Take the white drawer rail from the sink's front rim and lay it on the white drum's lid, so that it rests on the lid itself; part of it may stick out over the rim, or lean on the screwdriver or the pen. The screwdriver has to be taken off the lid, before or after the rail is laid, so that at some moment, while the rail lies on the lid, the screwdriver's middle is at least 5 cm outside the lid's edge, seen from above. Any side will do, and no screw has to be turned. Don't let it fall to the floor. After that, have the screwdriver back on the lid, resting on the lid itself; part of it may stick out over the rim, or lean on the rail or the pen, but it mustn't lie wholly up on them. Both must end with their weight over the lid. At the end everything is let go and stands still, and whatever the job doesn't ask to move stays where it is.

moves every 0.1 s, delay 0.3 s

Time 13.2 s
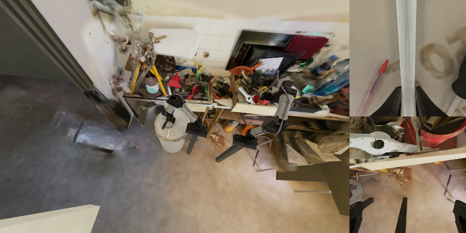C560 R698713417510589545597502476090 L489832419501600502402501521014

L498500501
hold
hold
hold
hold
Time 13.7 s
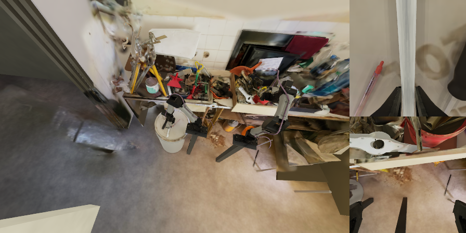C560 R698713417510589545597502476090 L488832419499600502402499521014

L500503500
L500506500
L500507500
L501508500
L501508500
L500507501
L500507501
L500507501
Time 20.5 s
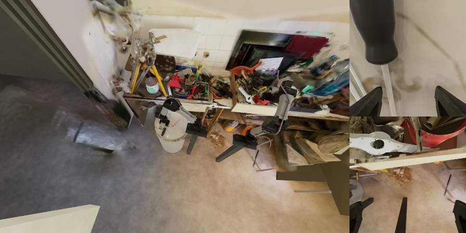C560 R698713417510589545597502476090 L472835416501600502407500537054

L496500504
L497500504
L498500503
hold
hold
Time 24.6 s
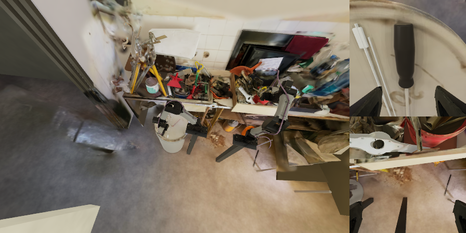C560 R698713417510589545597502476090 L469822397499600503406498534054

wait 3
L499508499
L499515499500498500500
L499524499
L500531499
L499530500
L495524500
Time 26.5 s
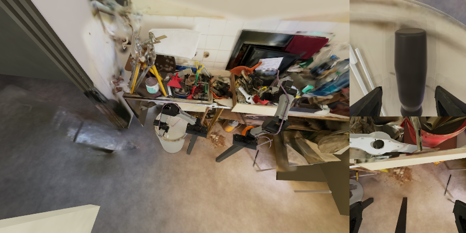C560 R698713417510589545597502476090 L470835397499600503406499534054

L497507500
L498506500
L500504500
hold
hold
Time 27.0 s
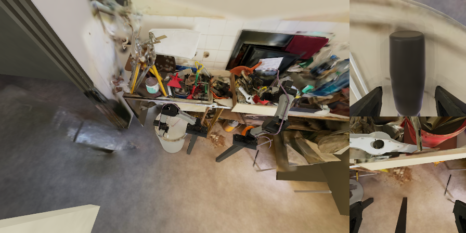C560 R698713417510589545597502476090 L470837397499600503406498533054

hold
hold
hold
hold
L501500499500500499460
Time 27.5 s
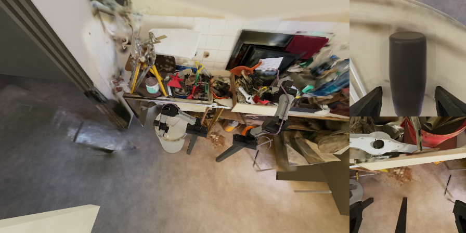C560 R698713417510589545597502476090 L470837397499600503405498532054

L501500499500500499460
L501500500500501499463
L502500500500501499473
L501500500500501499473
L501500500500500500473
L502491500
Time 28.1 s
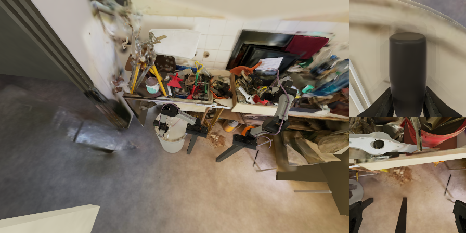C560 R698713417510589545597502476090 L469837397499600503405498532028

L501482499
L501467493
L499453488
L492452475
L488460465
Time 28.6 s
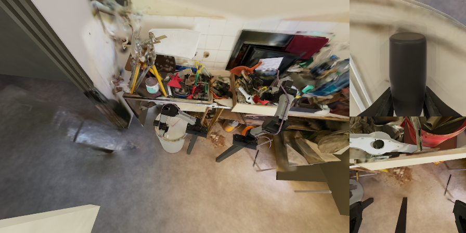C560 R698713417510589545597502476090 L470837397499600503405499532028

L493472461
L499482459500503499490
L498485460500504500490
L492484459501505502490
L486484457501504503490
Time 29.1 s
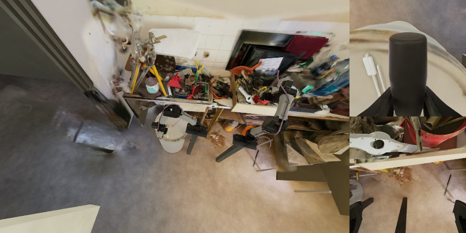C560 R698713417510589545597502476090 L468825386499600502404498529028

L483484457501504504490
L484485458501505504490
L489488459501505503490
L492491460501505501490
L494494461502504501490
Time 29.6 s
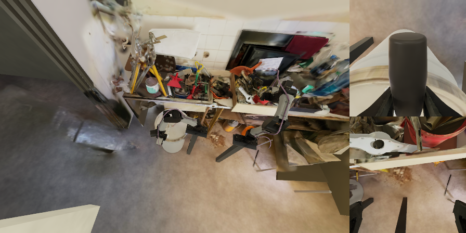C560 R698713417510589545597502476090 L467823367501600502404500528028

L496497475502504500490
L498498480502504500490
L499498483502504500490
L496497482502504500490
L495496482502503501490
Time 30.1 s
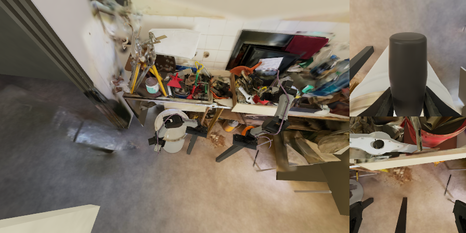C560 R698713417510589545597502476090 L464821350499600502404498529028

L496497485
L497497489
L497498493
L496498492
L496497491
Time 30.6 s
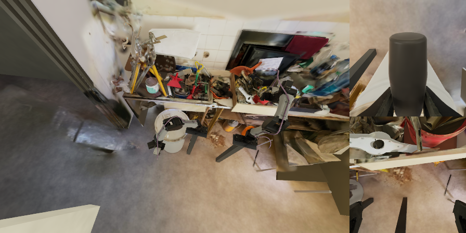C560 R698713417510589545597502476090 L463821343500600502405499531028

L496497491
L496497491
L496497495
L496497497
L496497500
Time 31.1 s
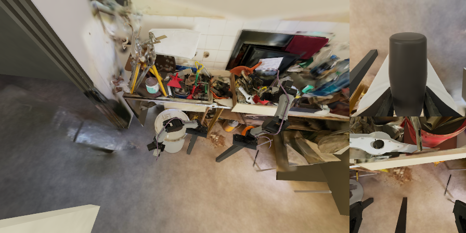C560 R698713417510589545597502476090 L463821340500600503405499532028

L496497500
L495497499
L495497499
L495498499
L497498499
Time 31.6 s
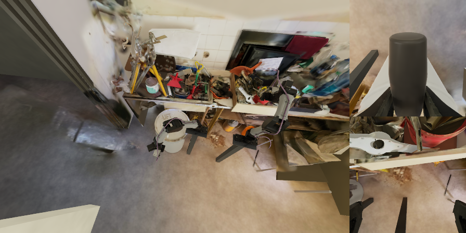C560 R698713417510589545597502476090 L464821339501600503405500532028

hold
hold
hold
hold
L500500509
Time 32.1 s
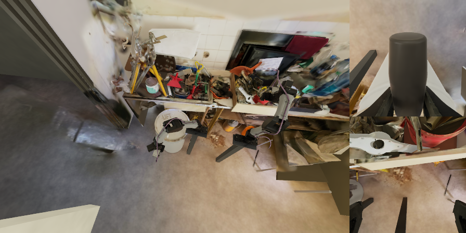C560 R698713417510589545597502476090 L463820339499600504406498533028

L501500518
L503501532
L504500544
L499495536
L493490534498498504490
L490487532497496506490
L494488537497496506490
L497490543498496504490
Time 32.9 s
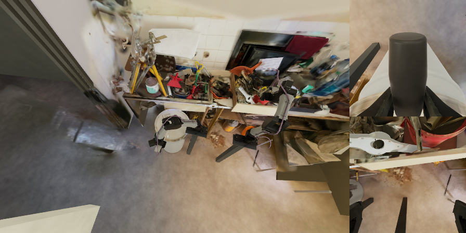C560 R698713417510589545597502476090 L467824352504600506407502536028

L497492545498496504490
L496492543498496504490
L496491527498495504490
L496491527498495504490
L496491531498495504490
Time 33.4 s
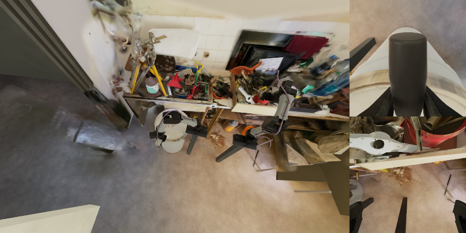C560 R698713417510589545597502476090 L467824368503600505407501536028

L499491539498496504490
L498491531498497503490
L499491531498496503490
L498492532498495503490
L499492538498495503490
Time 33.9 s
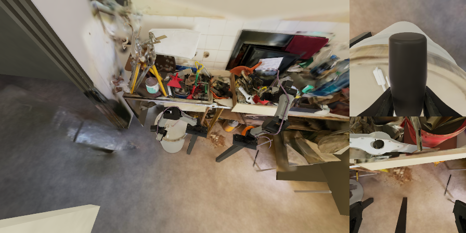C560 R698713417510589545597502476090 L468824382502600505407501536028

L499492530498497503490
L499497530499496503490
L499502530499495503490
L499506532499495503490
L499515529499497502490
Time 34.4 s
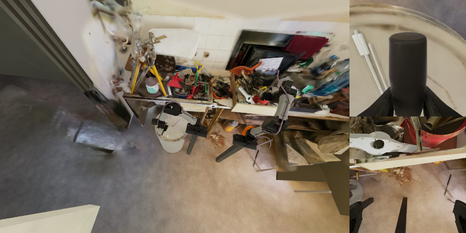C560 R698713417510589545597502476090 L469824396502600504407501537028

L500522520498497502490
L502524510498496501490
L502519504498496501490
L499515502498497501490
L496512502498497502490
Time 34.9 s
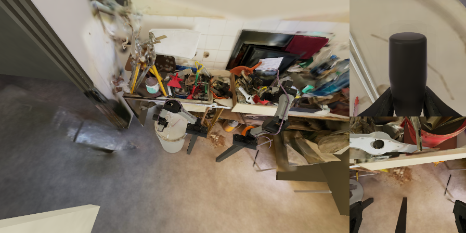C560 R698713417510589545597502476090 L469827407500600504407498536028

L497511502498498502490
L500511501
L502511500
L502511500
L501511500
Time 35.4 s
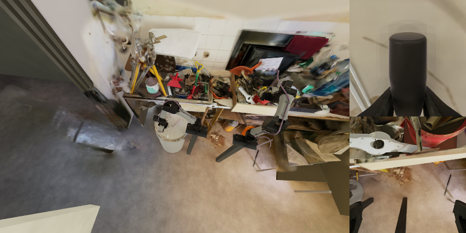C560 R698713417510589545597502476090 L469834408500600504406499533028

L500509500
L501506500
L501503500
L501502500
L501502500
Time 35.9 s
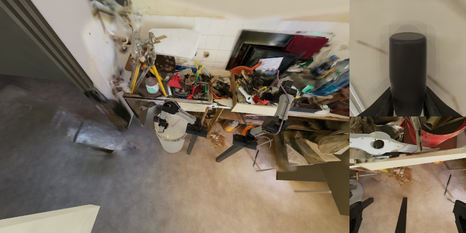C560 R698713417510589545597502476090 L469837408500600504406499533028

L501502500
L502502500
L503502499
L503502499
L503502499
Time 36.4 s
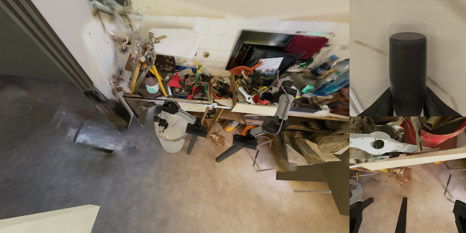C560 R698713417510589545597502476090 L468837408499600503406498533028

L503502499500500499525
L503502499500500499525
L503502499500500499522
L502501499
hold
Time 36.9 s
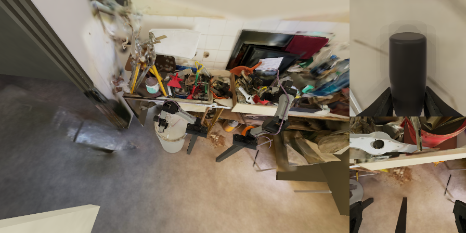C560 R698713417510589545597502476090 L468837408499600503405498532041

hold
L502491500
L502483500
L502468500
L498453502
L497437506501500502517
L500430508501500503517
L507434508501500501523
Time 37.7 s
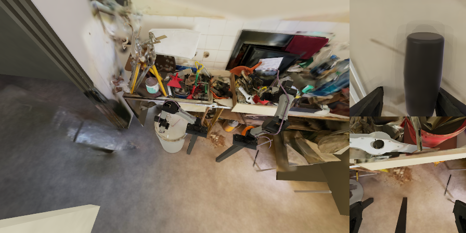C560 R698713417510589545597502476090 L471836407502600501405501532052

L513441507500500500514
L513454505500500498515
L513462503500499498508
L509474502500499498505
L506482501
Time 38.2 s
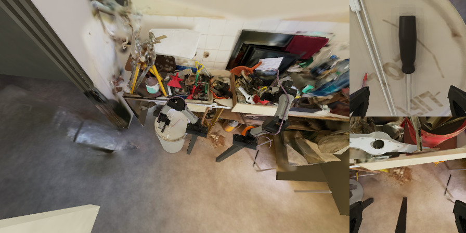C560 R698713417510589545597502476090 L471813410498600503406497533083

L503487501
L501488501
L499488502
L498489502
L499493502
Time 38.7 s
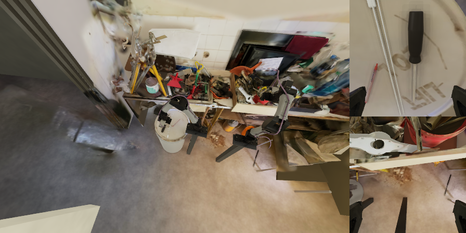C560 R698713417510589545597502476090 L474808410501600502405500532089

L500497501
hold
hold
hold
hold
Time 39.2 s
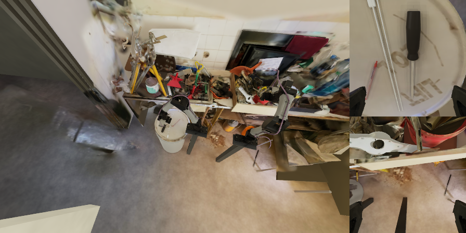C560 R698713417510589545597502476090 L474805410499600502405499532089

hold
hold
hold
hold
hold
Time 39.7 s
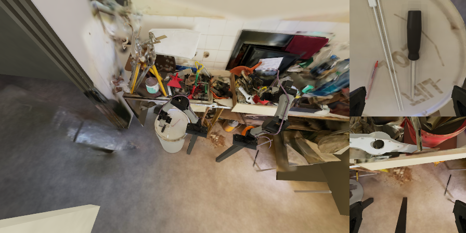C560 R698713417510589545597502476090 L474805410500600502405499532089

hold
hold
hold
hold
hold
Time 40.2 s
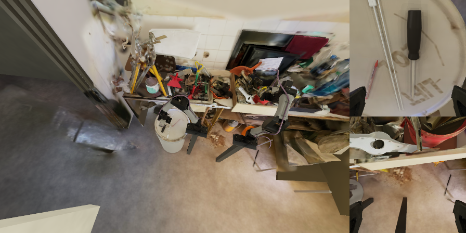C560 R698713417510589545597502476090 L474805410500600503405499532089

done
